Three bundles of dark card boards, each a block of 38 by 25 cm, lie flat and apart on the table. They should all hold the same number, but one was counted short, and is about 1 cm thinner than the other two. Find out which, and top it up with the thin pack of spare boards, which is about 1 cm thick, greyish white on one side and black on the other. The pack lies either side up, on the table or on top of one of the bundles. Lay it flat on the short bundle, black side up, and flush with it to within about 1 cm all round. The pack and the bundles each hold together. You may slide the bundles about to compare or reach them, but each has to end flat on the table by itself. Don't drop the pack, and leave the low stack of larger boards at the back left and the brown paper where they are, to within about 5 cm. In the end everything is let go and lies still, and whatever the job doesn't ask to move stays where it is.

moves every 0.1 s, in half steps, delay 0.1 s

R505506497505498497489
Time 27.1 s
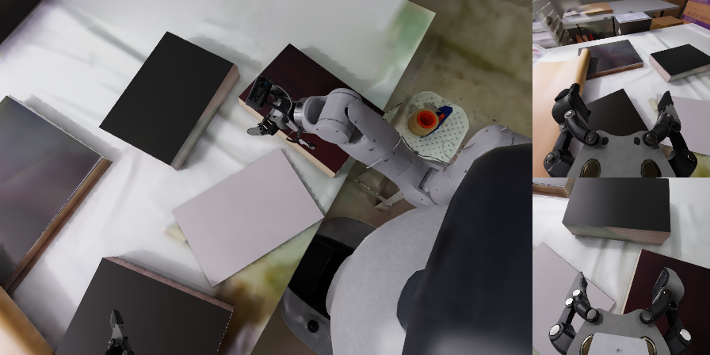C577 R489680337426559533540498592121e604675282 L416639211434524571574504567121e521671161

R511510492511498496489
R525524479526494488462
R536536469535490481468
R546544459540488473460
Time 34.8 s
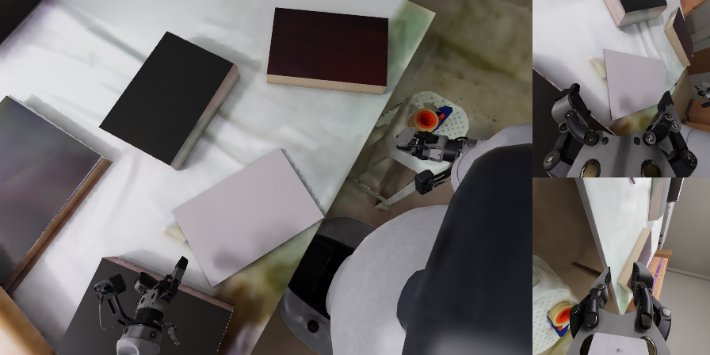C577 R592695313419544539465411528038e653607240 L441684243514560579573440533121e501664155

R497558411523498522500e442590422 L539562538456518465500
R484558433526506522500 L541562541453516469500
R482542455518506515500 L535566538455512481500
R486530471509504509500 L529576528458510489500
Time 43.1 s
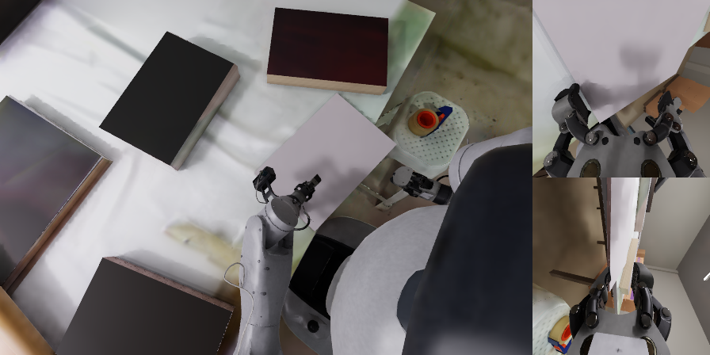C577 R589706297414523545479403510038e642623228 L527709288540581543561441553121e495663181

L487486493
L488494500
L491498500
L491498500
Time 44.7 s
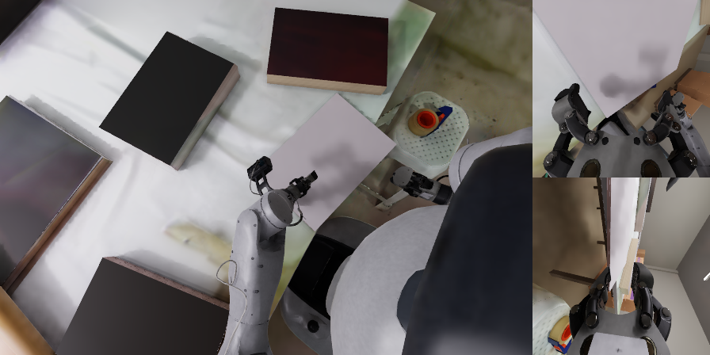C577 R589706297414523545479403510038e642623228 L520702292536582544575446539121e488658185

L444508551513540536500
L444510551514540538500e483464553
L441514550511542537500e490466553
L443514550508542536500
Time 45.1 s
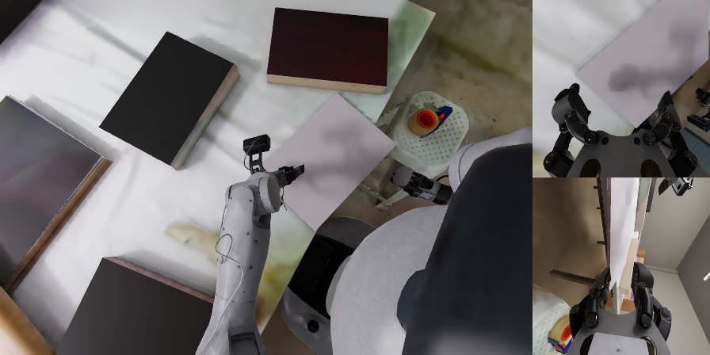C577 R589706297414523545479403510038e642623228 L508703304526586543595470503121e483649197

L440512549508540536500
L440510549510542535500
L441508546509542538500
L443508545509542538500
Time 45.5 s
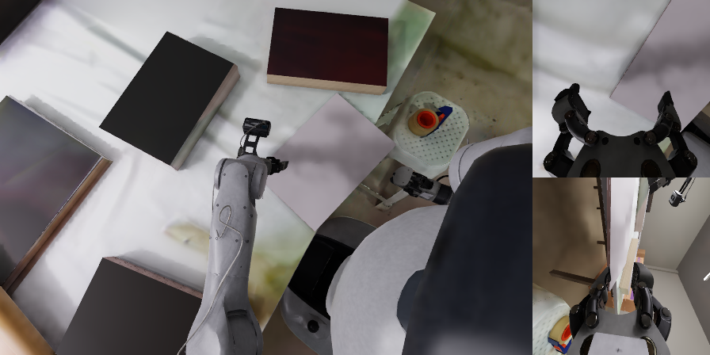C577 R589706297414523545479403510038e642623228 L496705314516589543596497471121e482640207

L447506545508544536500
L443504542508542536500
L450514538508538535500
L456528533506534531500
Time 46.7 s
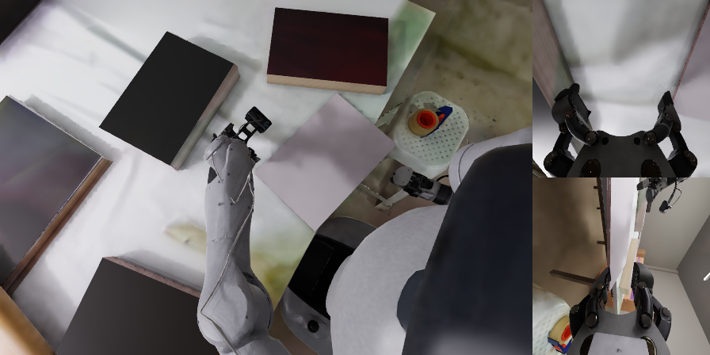C577 R589706297414523545479403510038e642623228 L483712326504589546572530437121e488631221

hold
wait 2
L500514500
L500526500
L508518493
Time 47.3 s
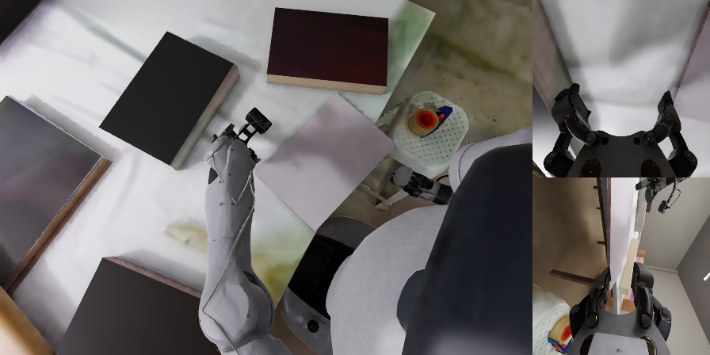C577 R589706297414523545479403510038e642623228 L483715325504589546572530437121e487632220

L516506487
L524500478
L532498471
L542500464
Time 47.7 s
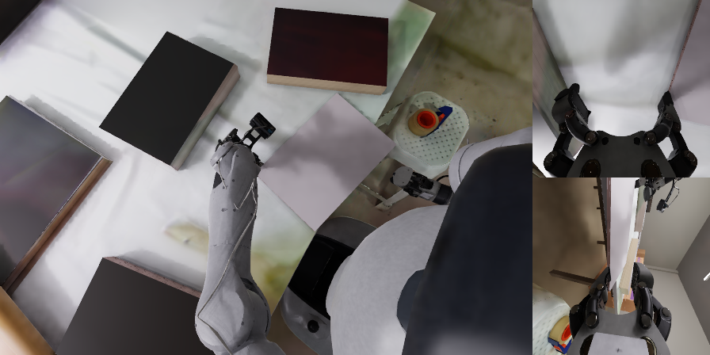C577 R589706297414523545479403510038e642623228 L487715321503589546572530437121e485634216

L550500459
L549500464
L540500473
L518496490
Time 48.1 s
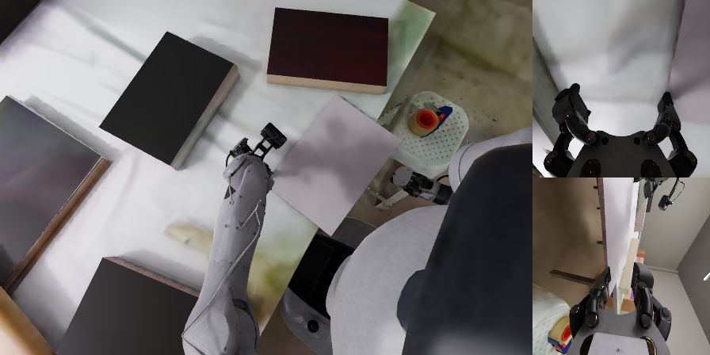C577 R589706297414523545479403510038e642623228 L494715314503589546572531437121e481637210

L499490503e502504499
L494492506
L498494505
hold
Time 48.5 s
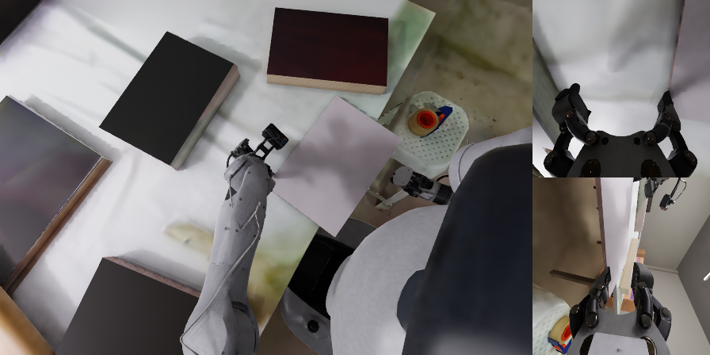C577 R589706297414523545479403510038e642623228 L494714314504589546572530437121e480638209

L501496502
L501498502
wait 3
R495506498497500504500 L498484501
R491512496492498507500 L496468500
R482524487496498514500 L472440481508490498500
R479534482503498519500 L449422462513482495500
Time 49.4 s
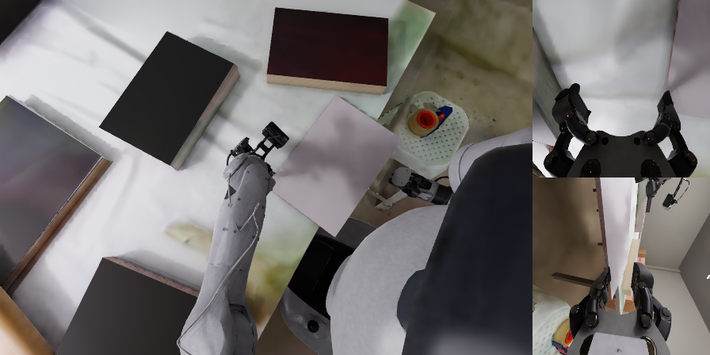C577 R588708296413521545483402513038e642626229 L494709314504588547573530438121e478637206

R470542482511500517500 L427424437516474491500
R465544485517504514500e429586482 L421430427521468488500
R468536492510504510500e421576472 L420436421521466488500e473516371
R479526512506508506500 L424434423522468486500e487514377
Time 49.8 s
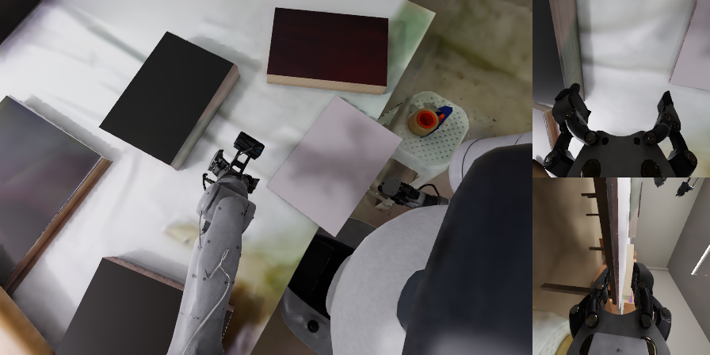C577 R582716291411507546494400504038e635638230 L476692299497580559587531461121e469636183

R490512510 L423430426524468485500
R496504505 L420428425521468484500
L429430429517472486500
L434432433517474489500
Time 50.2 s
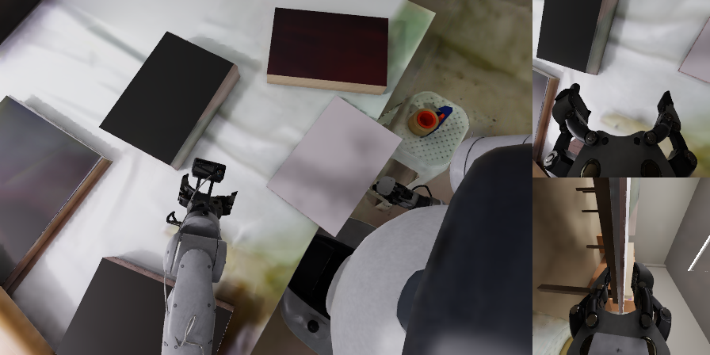C577 R580717293412506547495400503038e630643228 L460677284491571570596525487121e467636161

L455454452513482491500e513496440
L471472468508488493500e512502464
L491488487503496496500
L495496496
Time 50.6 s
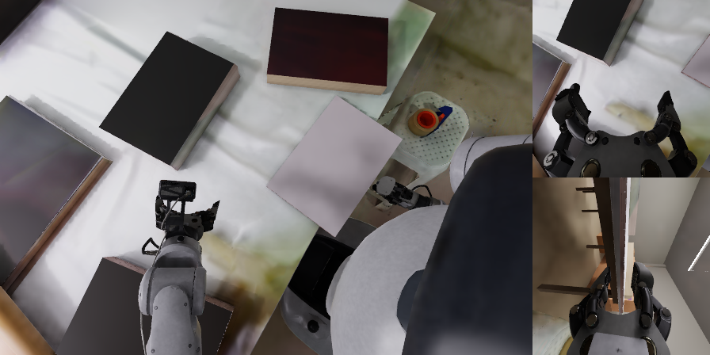C577 R580717293412506547495400503038e630643228 L454671277488567573598521497121e469635152

hold
hold
hold
R492500507
R483500514
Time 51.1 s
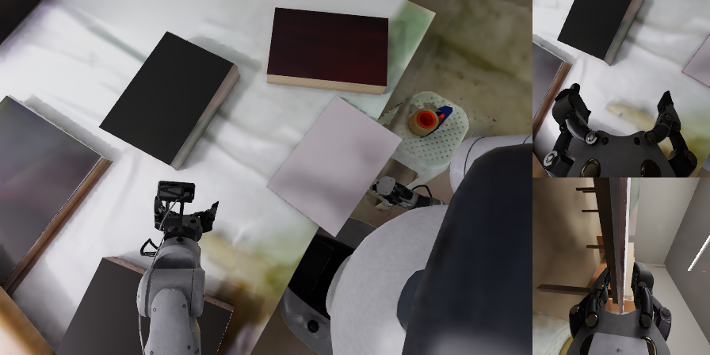C577 R580718293412506547495400503038e630644228 L453671277488567573598521497121e469635151

R469496526
R458496532
R456496536
R456496536
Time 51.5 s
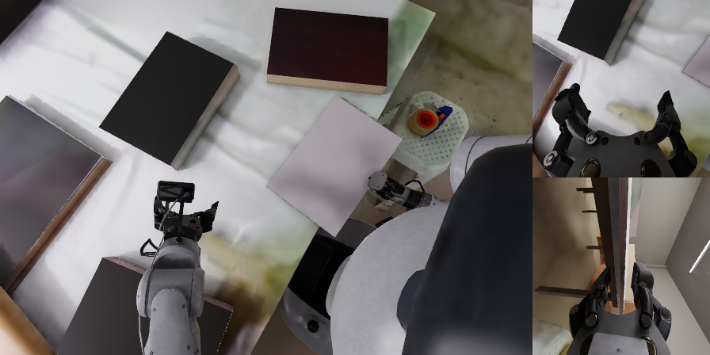C577 R573718298412507547495400504038e627646228 L453670277488567573598521497121e469635151

R463494529
R471494523e510504510
R486496512501502502462e515498510
R495498498500498500462
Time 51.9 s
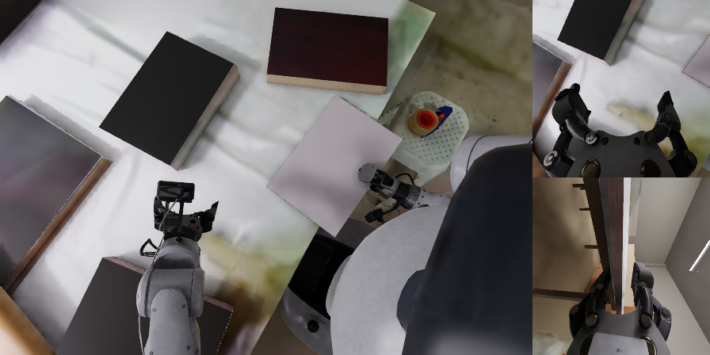C577 R567717303412505547495400503024e626648229 L453670277488567573598521497121e469635151

R502500499500500500477
R500500500500500500491
R500500500500500500491
R500500500500500500491
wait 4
R500488500501500502491
R500476500502500504491
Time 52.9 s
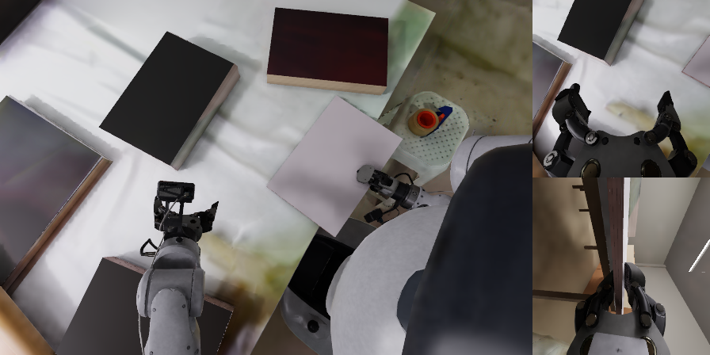C577 R567717303412505547496400503010e628647230 L453670277488567573598521497121e469635151

R496450502507496508491
R493430504509492513492e533474507
R476422511514480522492e547492536
R463422516520470528492
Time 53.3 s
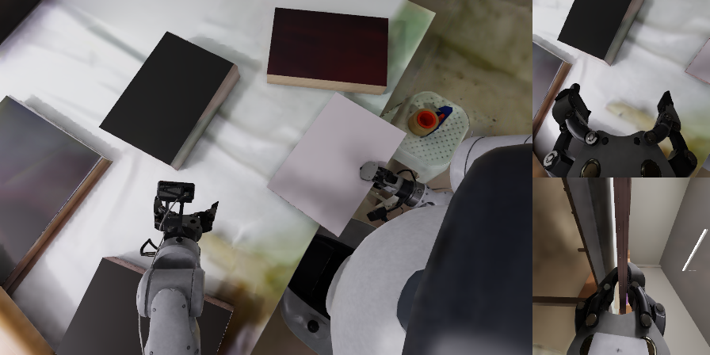C577 R566705303409495542505400498010e633646233 L453670277488567573598521497121e469635151

R454424520520466532492
R454430525515466535492
R453432526510466535492e507548583
R452430529507466537492e492550582
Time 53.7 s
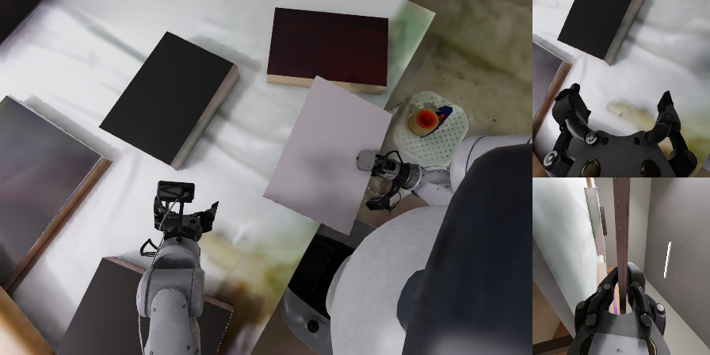C577 R559692306406472521527404493010e639650247 L453670277488567573598521497121e469635151

R455426538501468538492
R456424540495468537492
R459420538487468534492
R463416541482470533492
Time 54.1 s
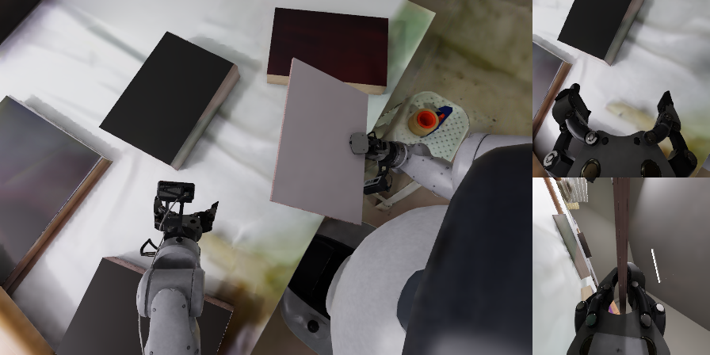C577 R550675314416446500554416509010e637659264 L453670277488567573598521497121e469635151

R469414544477472529492
R472412545472472524492
R478414546468472520492e511492562
R482414546467472518492e514486559
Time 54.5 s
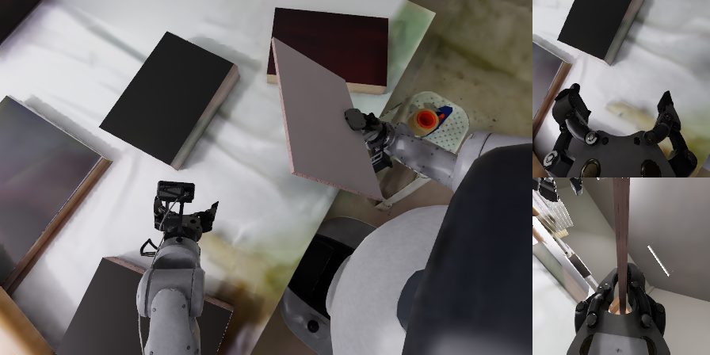C577 R545658324427432500563432538010e636661275 L453670277488567573598521497121e469635151

R487422543465472515492
R491424546464474513492
R496430550462474514492
R500436550462472514492
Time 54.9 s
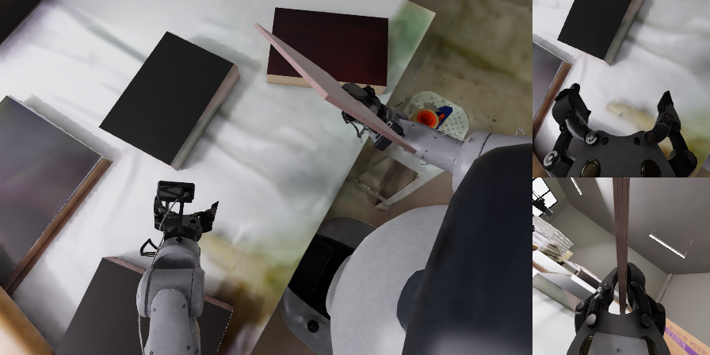C577 R543646334432427506559450564010e638658283 L453670277488567573598521497121e469635151

R502448554463472516492
R505454554461474517492
R506468556460474519492e486510512
R507476555463474520492e480516509
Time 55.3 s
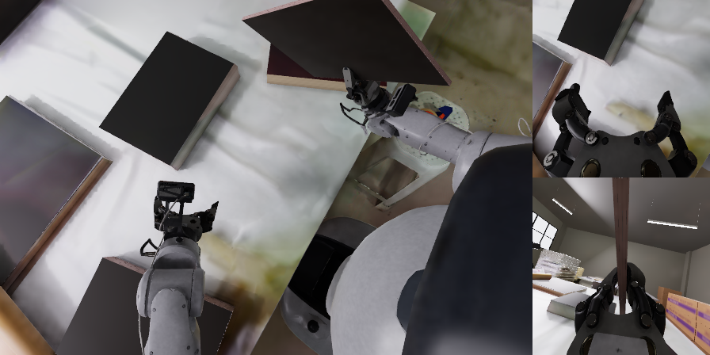C577 R544637347437424517544484588010e638658288 L453670277488567573598521497121e469635151

R509492563461478521492
R511502562460478522492
R508518560459480520492
R507528558459484520492
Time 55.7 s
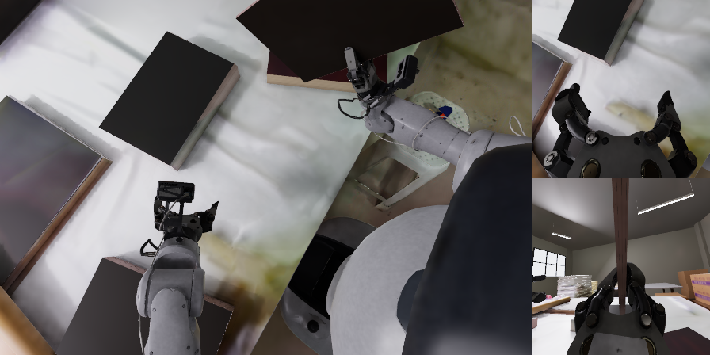C577 R546638359443423530530514594010e635660290 L453670277488567573598521497121e469635151

R505540550458492519492e475524484
R503548544457498517492e477524474
R506554536455506518492
R502554529454512516492
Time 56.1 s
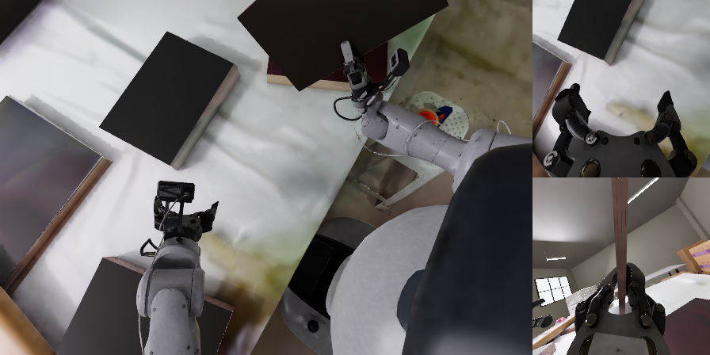C577 R547651371451432555523551583009e630664287 L453670277488567573598521497121e469635151

R496552518454516516492
R496548514458518519492
R496548509460522522492
R494548506460526522492
